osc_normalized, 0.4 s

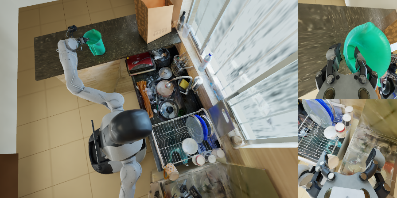R 353 -447 305, 76 29 -58, 38 -93 2, 121. L -124 867 374, 40 69 -61, 92 -25 31, 37. Camera 148 -138 1361, 9 32 -94, 96 -28 0

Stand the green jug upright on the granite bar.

[0.000, 0.000, 0.000, 0.000, 0.000, 0.000, -1.00, -0.001, -0.001, -0.002, 0.009, -0.001, -0.001, 0.19]
